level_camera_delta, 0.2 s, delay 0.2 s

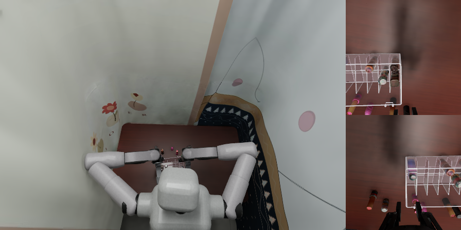R 77 1244 398, -4 98 20, -99 -1 -12, 26. L -103 1243 400, -3 97 24, -99 1 -16, 26. Camera 1380, 0 85 53, 100 0 0

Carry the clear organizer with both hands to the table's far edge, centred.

R499500501502498498499 L501501498501503502499
